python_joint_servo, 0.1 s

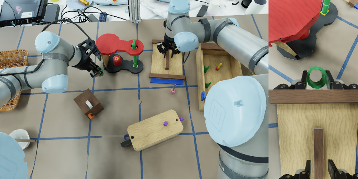R joints 96 -49 77 -119 -91 13, 709 -165 56, 1 0 -100, -13 -99 0, 34. L joints -86 -111 -109 -38 70 61, 611 190 102, 20 -32 -93, -86 -51 -1, 35. Camera 174 -3 817, 41 3 -91, -3 -100 -4
right.servo_j([1.675, -0.860, 1.340, -2.078, -1.582, 0.228])
right.gripper.move(0.034)
left.servo_j([-1.508, -1.940, -1.905, -0.672, 1.224, 1.065])
left.gripper.move(0.035)

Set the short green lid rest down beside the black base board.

left.servo_j([-1.511, -1.992, -1.979, -0.549, 1.224, 1.063])
left.gripper.move(0.000)
